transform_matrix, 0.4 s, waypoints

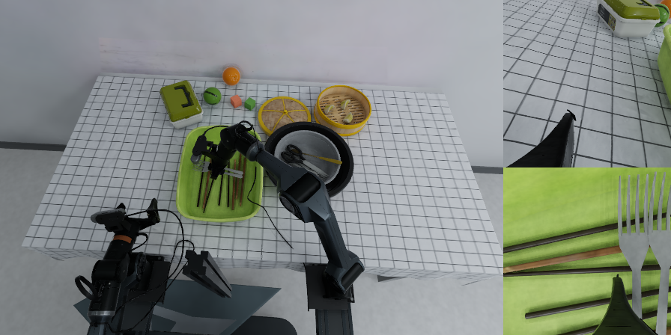R 338 93 67, 4 31 -95, 98 -21 -2, 38. L 172 308 117, 93 5 -37, 13 -97 19, 100. Camera -107 -42 908, 47 1 -88, 4 -100 1
right matrix: 0.205 0.978 0.042 0.338 0.928 -0.207 0.311 0.093 0.313 -0.025 -0.950 0.067; gripper: 0.038
left matrix: 0.349 0.125 0.929 0.172 0.219 -0.975 0.049 0.308 0.911 0.186 -0.368 0.117; gripper: 0.100

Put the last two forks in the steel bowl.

right matrix: 0.130 0.983 0.130 0.342 0.928 -0.167 0.334 0.003 0.350 0.077 -0.934 0.131; gripper: 0.000
